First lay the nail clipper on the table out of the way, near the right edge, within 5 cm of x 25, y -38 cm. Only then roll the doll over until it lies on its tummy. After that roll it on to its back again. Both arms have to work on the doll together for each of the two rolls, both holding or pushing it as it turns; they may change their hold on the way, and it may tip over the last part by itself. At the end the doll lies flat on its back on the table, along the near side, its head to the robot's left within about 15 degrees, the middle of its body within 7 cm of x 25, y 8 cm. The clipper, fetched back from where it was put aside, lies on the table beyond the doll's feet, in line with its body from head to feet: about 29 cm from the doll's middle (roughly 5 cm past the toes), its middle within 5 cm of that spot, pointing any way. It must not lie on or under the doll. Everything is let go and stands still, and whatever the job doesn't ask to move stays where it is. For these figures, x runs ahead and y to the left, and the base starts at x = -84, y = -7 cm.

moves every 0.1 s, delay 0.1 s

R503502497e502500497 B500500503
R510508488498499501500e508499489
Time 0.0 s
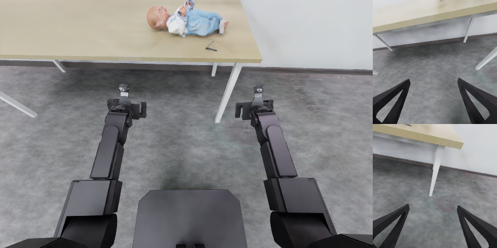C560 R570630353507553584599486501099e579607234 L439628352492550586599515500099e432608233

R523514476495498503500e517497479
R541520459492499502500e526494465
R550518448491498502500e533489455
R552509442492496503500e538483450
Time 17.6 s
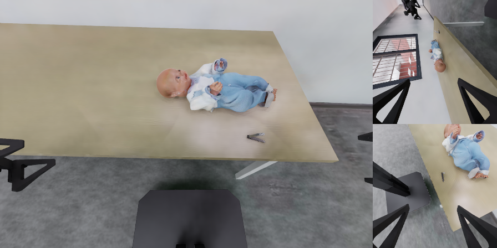C560 R598578274436571529541500591099e640539189 L430572272587522544477597495099e371497224

B520505500
B520505500
B520505500
B520505500
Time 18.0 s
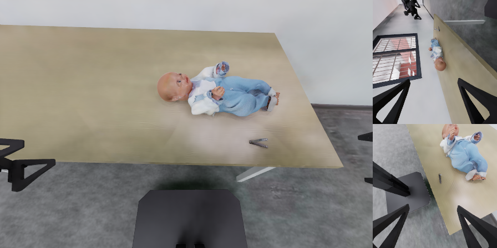C560 R595576272436571531543500590099e635538187 L427570274588522542477597496099e366495227

B520505500
B520505500
B520505500
B520505500
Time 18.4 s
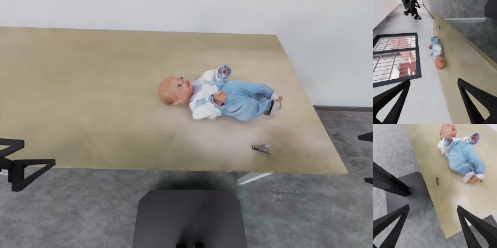C560 R595576271436571530543500590099e636537185 L427570272588522542477597496099e367494225

B520504500
B520504500
B520504500
B520505500
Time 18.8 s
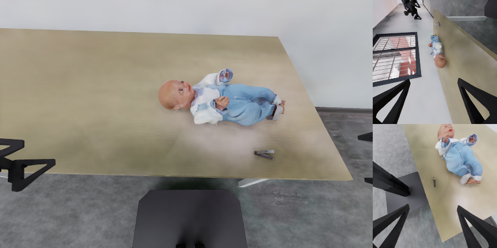C560 R598576273436571529541500591099e640538189 L430570272587522544477597495099e370495223

B520505500
B520505500
B520505500
B520505500
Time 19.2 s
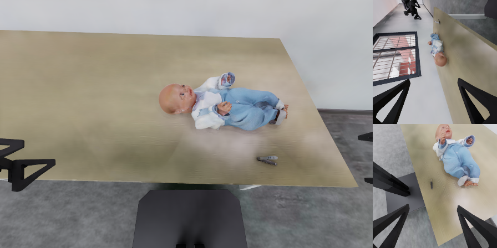C560 R598574275436571529541500591099e640536190 L430568274587522544477597495099e371493226

B520505500
B520505500
B520505500
B520505500
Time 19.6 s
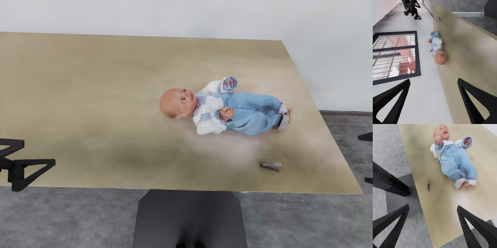C559 R598575274436571529541500591099e641537189 L430569272587522544477597495099e371494224

B519505500
B519505500
B519504500
B520504500
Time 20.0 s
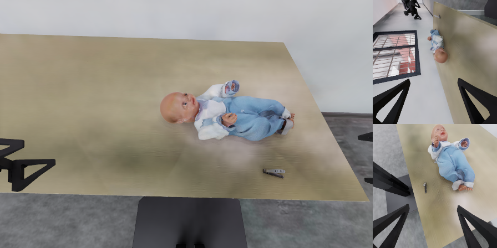C561 R594574273436571529541500591099e636536188 L426568272587522544477597495099e366493224

B520504500
B520505500
B520505500
B520505500
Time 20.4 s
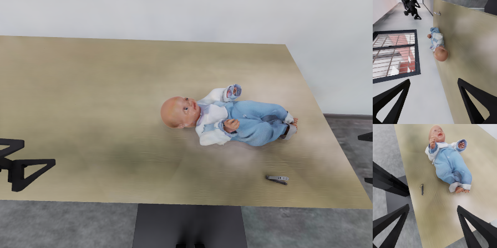C560 R594578272436571530542500591099e636540187 L426572271587522543477597495099e366497223

B520505500
B520505500
B520505500
B520505500
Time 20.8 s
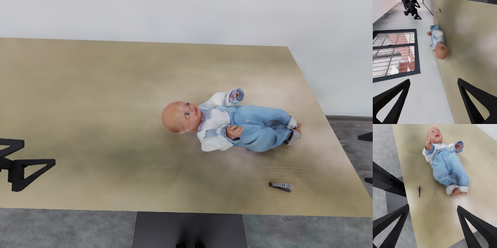C560 R593571270436571530542500591099e635533185 L425565271588522543477597496099e365490223

B520505500
B520505500
B520505500
B520504500
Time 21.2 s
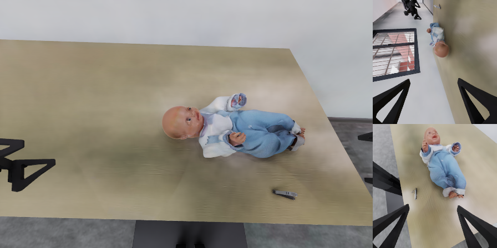C560 R594575274436571530542500591099e635537189 L426569274587522543477597495099e366494226

B515503500
B510502500
B505502500
hold
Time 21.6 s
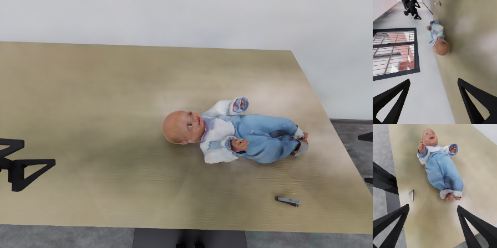C559 R598572272436571531543500590099e638533186 L430566274588522542477597496099e369491227

hold
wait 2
R495511491500499500487
R490522482500498500487
R486523480500498502493
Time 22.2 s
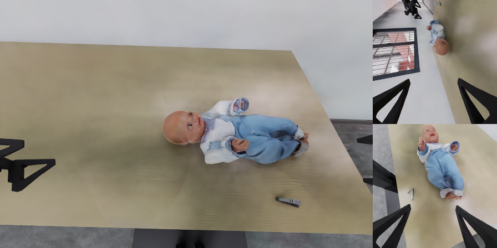C559 R598575270437572530542499591089e637535185 L430566274588522542477597496099e369491227

R485522481501498502487
R486523481501498501487
R485521482501499502493
R485522482501499502487
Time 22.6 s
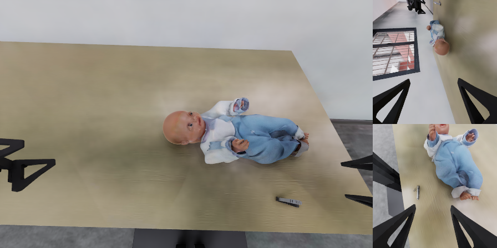C559 R593585261436572528540500592072e630545178 L430566274588522542477597496099e369491227

R486522483501498501487
R486520484501499502494e480518486
R491511492e490507492
R492508492500499501487
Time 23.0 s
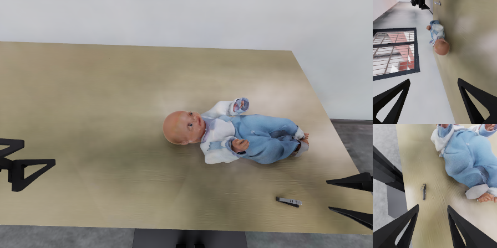C559 R589593255436572527538499593058e622553172 L430566274588522542477597496099e369491227

R492510490500498501487
R492511490500499502493
R494510494
R495508497
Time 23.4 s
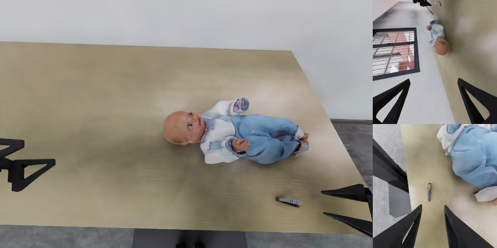C559 R587597250435571525535499594045e618555170 L430566274588522542477597496099e369491227

R496507497e496501496
R497507497e498498497
R496504495
R496505493
